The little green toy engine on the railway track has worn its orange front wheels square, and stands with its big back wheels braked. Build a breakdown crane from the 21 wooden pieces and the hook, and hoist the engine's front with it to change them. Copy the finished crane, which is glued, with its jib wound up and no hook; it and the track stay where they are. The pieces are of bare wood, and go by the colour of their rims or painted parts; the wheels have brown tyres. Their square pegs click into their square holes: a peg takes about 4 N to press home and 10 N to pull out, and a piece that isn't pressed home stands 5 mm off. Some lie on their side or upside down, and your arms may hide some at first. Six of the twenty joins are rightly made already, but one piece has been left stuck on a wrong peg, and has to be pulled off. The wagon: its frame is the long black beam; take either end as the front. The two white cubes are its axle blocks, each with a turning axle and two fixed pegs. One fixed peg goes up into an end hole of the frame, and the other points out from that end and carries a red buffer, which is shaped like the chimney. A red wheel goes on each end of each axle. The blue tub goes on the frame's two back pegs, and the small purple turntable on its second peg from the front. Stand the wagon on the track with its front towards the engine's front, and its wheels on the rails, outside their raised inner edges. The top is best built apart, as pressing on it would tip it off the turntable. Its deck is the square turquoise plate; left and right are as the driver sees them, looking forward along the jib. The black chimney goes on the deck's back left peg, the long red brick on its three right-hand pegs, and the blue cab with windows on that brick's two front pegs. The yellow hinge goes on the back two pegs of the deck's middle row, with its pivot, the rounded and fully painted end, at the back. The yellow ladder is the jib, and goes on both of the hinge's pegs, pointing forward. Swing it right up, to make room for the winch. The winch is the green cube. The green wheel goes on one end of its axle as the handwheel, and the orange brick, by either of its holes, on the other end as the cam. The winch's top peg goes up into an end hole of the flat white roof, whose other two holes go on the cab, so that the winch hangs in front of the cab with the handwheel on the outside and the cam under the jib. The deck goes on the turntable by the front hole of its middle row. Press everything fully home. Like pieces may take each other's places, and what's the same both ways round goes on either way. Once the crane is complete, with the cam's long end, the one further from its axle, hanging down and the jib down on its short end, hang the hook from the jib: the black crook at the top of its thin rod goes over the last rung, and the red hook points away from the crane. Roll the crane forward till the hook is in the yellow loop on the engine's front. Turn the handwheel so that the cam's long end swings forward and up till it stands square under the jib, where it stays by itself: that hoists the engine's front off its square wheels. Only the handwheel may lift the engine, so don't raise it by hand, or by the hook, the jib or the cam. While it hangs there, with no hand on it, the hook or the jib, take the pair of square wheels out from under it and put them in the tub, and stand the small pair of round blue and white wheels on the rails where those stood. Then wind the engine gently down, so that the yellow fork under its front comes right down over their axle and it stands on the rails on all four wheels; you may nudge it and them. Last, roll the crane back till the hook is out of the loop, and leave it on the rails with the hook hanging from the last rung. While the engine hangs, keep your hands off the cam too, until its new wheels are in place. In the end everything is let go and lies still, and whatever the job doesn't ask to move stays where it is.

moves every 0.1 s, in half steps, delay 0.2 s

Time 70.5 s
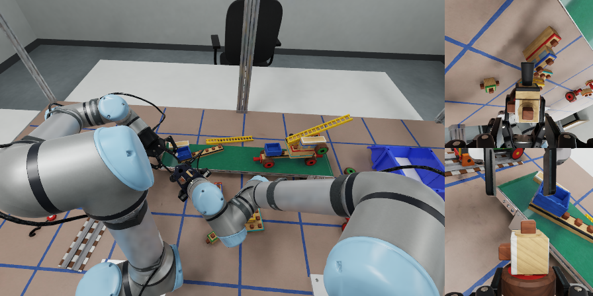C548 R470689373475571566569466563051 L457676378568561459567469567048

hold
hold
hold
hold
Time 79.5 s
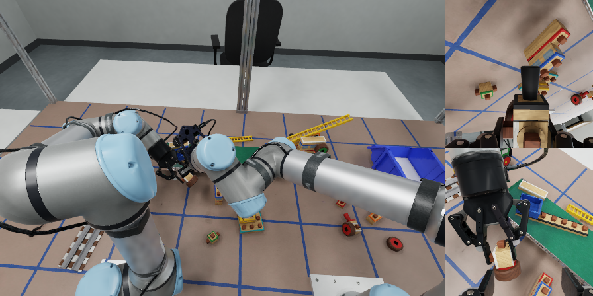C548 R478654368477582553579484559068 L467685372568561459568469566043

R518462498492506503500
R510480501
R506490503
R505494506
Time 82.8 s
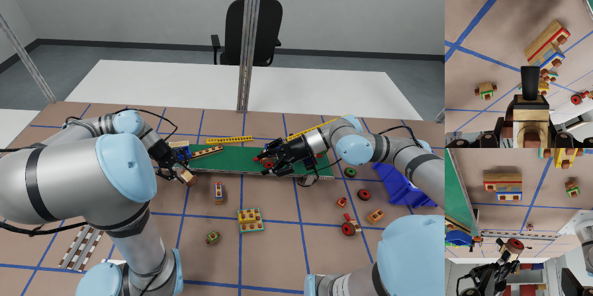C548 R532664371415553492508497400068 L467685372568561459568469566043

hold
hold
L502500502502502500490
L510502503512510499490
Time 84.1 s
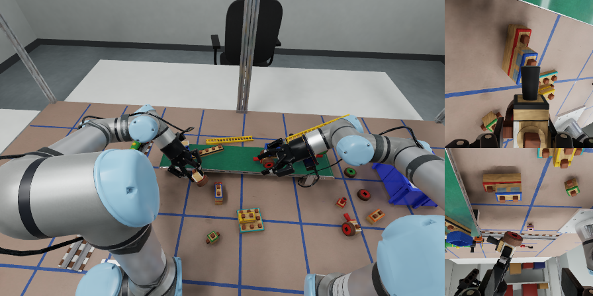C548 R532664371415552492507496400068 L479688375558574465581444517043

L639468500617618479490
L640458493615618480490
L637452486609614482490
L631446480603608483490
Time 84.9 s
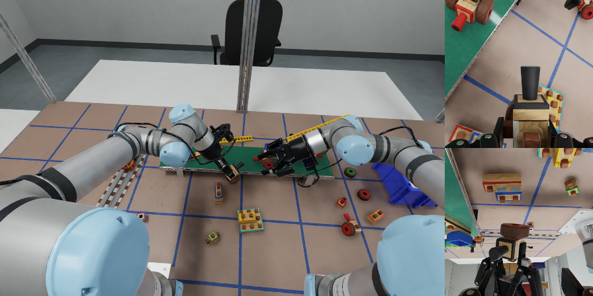C548 R532664371415552492507496400068 L510680374550586492533472410043

L541476484532532495490
L523486490518518496490
L511492493510510499490
L506496495504504500490
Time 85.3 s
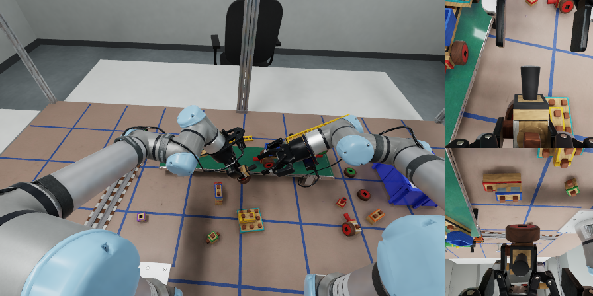C548 R532664371415552492507496400068 L518676372552585499510493401043

L504498498
hold
hold
hold
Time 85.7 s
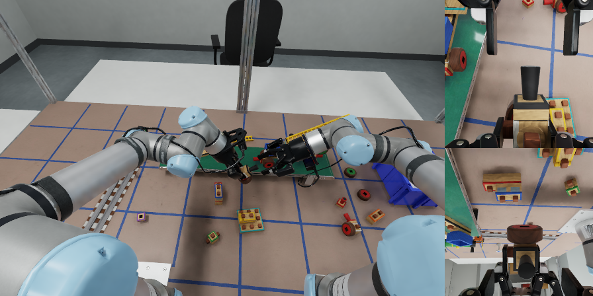C548 R532664371415552492507496400068 L519675371552585500507495400043

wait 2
R494506499500500500480
R488510499500500500480
R482514498500500500480
R484514497
R482514498500500500486
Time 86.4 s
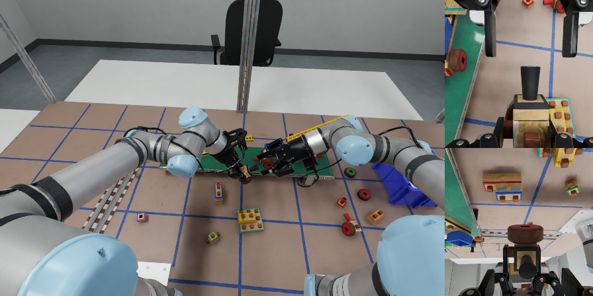C548 R532664371415552492507496400065 L519675371552585500507496400043

R484512497
R484512497
R484512497
R484512497
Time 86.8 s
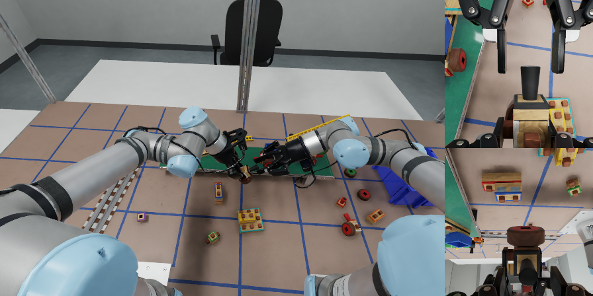C548 R529666371415552492507496400048 L519675371552585500507496400043

R486510497
R486510497
R488510497
R488508499
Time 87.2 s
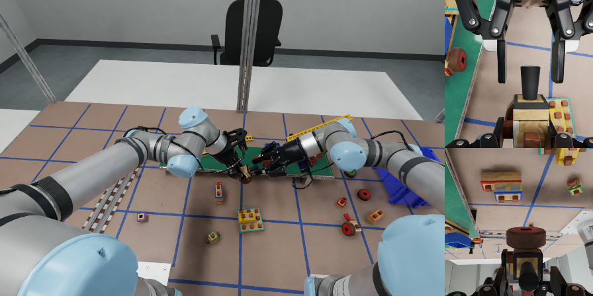C548 R528667371415552492507496400048 L519675371552585500507495400043

R490508499
R490506499
R492506499
R492506499
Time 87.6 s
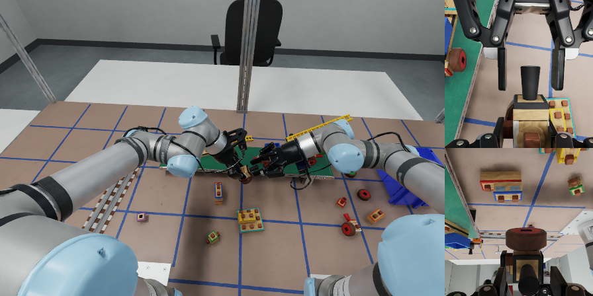C548 R526668371415552492507496400048 L519675371552585500507495400043

R492506499
R492506499
R492506499
R492506499
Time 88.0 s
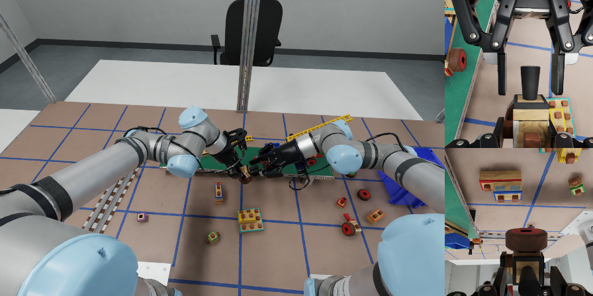C548 R525668371415552492507496400048 L519675371552585500507495400043

R492506499
R494506499
R494506497
R494506499500500500460
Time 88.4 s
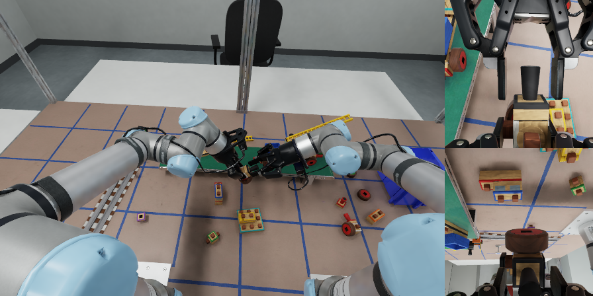C548 R524669371415552492507496400048 L519675371552585500507496400043

R496504498500500500460
R498504498500500500460
hold
R498502498500500500460
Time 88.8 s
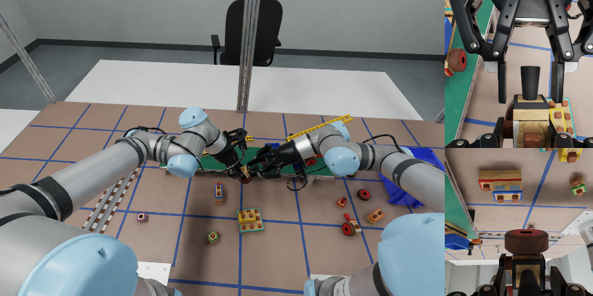C548 R524669371415552492507496400045 L519675371552585500507495400043

R500502498500498500470
R500502498500498500470
R500502498500498500470
hold
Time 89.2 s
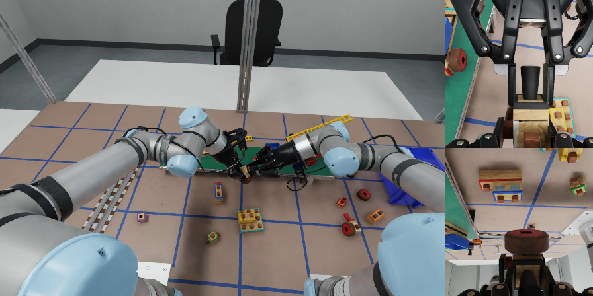C548 R524669371415552492507496400031 L519675371552585500507495400043

hold
hold
hold
hold
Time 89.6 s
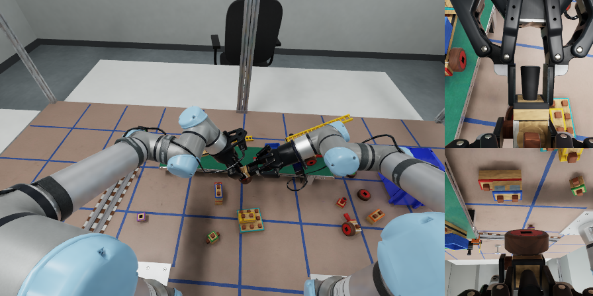C548 R524669371415552492507496400031 L519675371552585500507495400043

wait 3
R500500500 L500500500
L498502500
hold
L496504500
R502500500 L496504500
R502498502 L496504498498500502490
L496504500
L496504500
R502496502 L496504500
R504496504 L496504500
R508496503 L496504500
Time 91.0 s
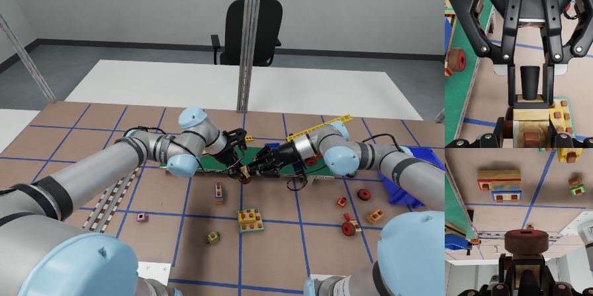C548 R524669371415552491508496400031 L519675371553585499507495400043

R510494503 L496504500
R514492503 L496504500
R516490503 L494504501
R520488504 L494504503
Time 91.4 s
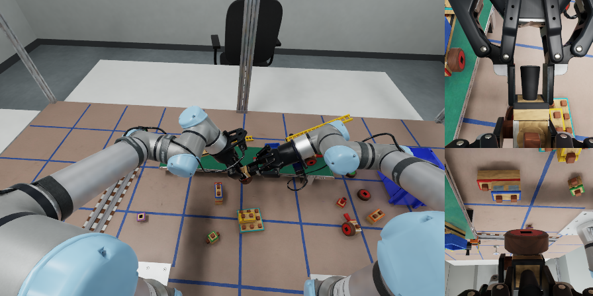C548 R524669370415552491508496400031 L519675371552585499507495400043

R518488502 L496504502
R518490502 L498502502
R516490503
R516490505 L500500500
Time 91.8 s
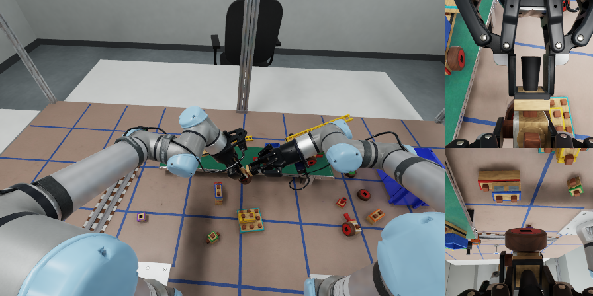C548 R526668370415552491508496400031 L519675371552586499507495400043

R514490505
R514492505 L502498500502500498490
R512492505
R511494505
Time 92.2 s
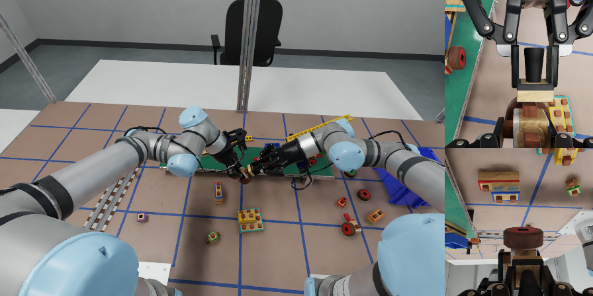C548 R527667370415552491508496400031 L519675371552586499507495400043

R511494505
R511494505
R511494505
R511492505
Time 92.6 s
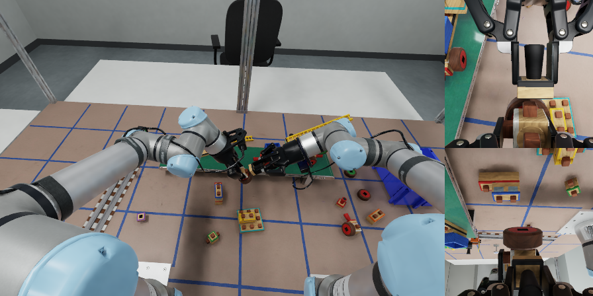C548 R528667370415552491508496400031 L519675371552585500507495400043

R512492505 L500500500
R512492505
R512492505
R512494505 L500498500
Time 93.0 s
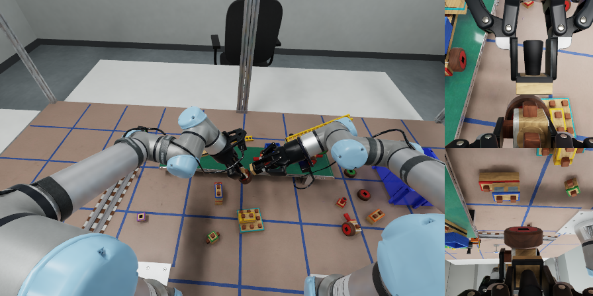C548 R529666370415552491508496400031 L519675371553585500507495400043

R511494505
R509494505
R509496505
R507496505
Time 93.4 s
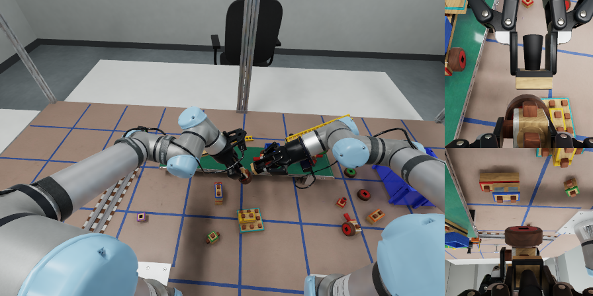C548 R530666371415552491508496400031 L519675371553585500507495400043

R506496503
R504496504
R502498502
hold
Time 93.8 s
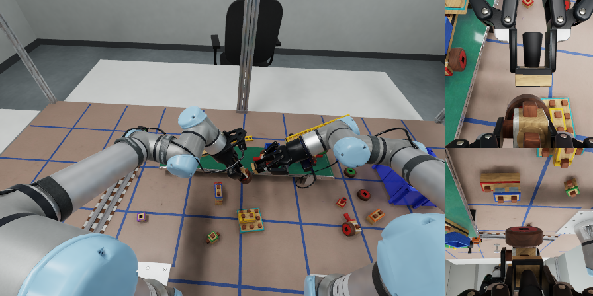C548 R530666371415552491508496400031 L519675371552585500507495400043

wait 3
L478490500500496500490
L422468499500490500490
L353442491500480500490
L301426474498472500490
L289424457500468500490
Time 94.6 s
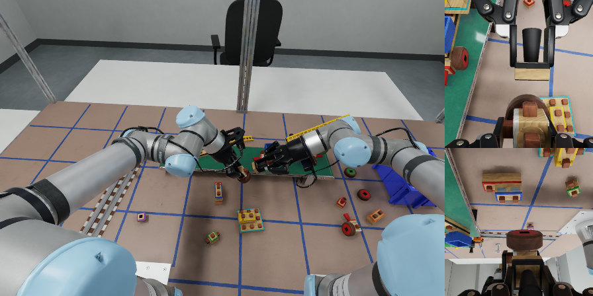C548 R531665371415552492507496400031 L516673371552585501509496400043

L321440450500472500490
L376460457500480500490
L427480470500488500490
L462492481498494500490
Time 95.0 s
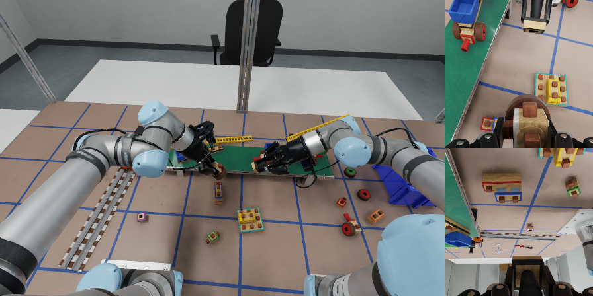C548 R531665371415552492507496400031 L493664368552585507520496402043

L483498491
L491500495
L496502498
hold
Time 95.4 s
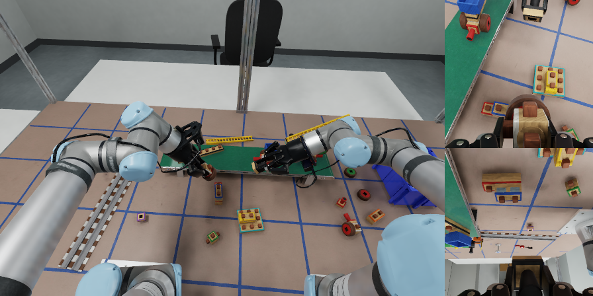C548 R531665371415552492507496400031 L486662365551585509524496403043

hold
hold
R498506496504496498490
R491526485511484491490
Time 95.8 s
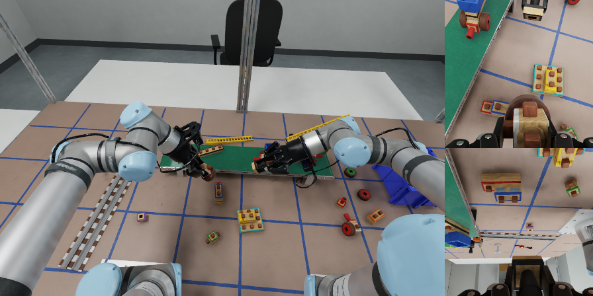C548 R530665371415552492508496400031 L486662365551585509524495403043

R483556467522466480490
R473590448535444467490
R468622433548422455490
R469648424559402446490
R473662426569386442490
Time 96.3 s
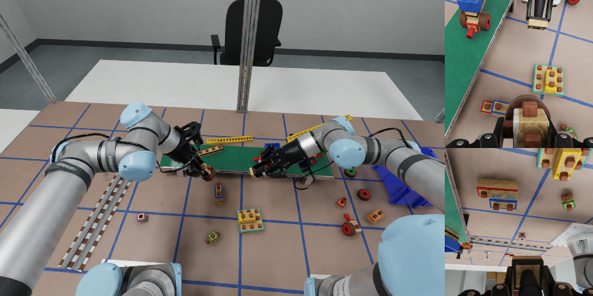C548 R529671368421559486520503402031 L486662365551585508524495403043

R478666436575372437490
R482658451579366437490
R483642469579362437490
R483622486575366441490
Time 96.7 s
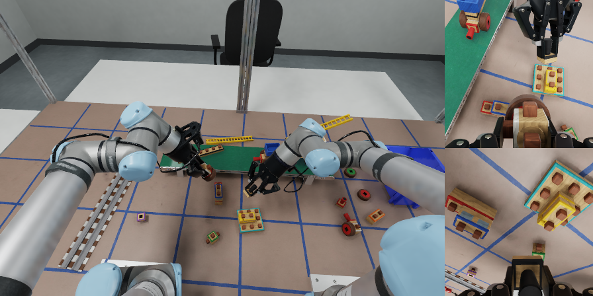C548 R525690358447581475562517424031 L486662365551585509524495403043

R480598498569376446490
R476574506562390450490
R477552510551410459490
R481532510537434469490
